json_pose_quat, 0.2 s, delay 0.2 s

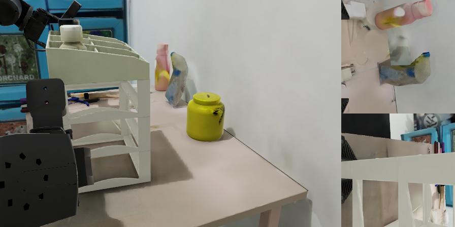R 194 -229 44, 6 83 -55, 100 -7 0, 24. L 380 244 136, 81 -9 -57, -14 -99 -3, 108. Camera 177 -774 374, 36 86 -37, 93 -37 2
{"right": {"position": [0.194, -0.229, 0.044], "rotation": [0.323, -0.644, -0.599, -0.349], "gripper": 0.024}, "left": {"position": [0.380, 0.244, 0.136], "rotation": [0.018, 0.884, -0.068, 0.462], "gripper": 0.108}}

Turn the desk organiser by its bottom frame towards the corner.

{"right": {"position": [0.191, -0.227, 0.046], "rotation": [0.309, -0.669, -0.570, -0.364], "gripper": 0.000}}
